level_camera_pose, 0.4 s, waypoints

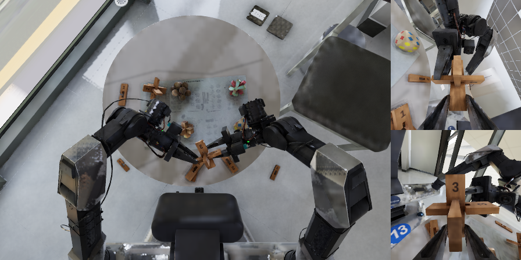R 32 598 21, -89 34 -30, -42 -33 85, 25. L -14 574 0, 86 16 -48, -5 -91 -40, 25. Camera 1161, -2 99 15, 100 2 0
R508649255411534470458467585025 L496643250586516452495409460025

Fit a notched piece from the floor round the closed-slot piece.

R508649256411534471459465584065 L496644250586516452495408460000
